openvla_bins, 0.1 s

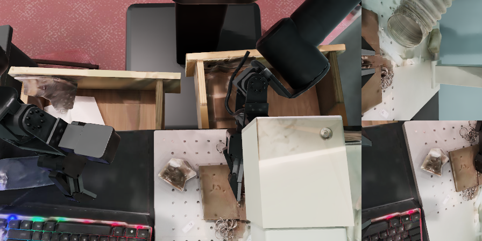R -146 92 617, 39 45 80, -26 89 -38, 92. L 124 139 651, -3 98 18, -100 -4 0, 19. Camera 694, 0 -19 -98

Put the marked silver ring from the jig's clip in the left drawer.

105 129 132 136 123 115 235 128 128 128 128 128 128 0
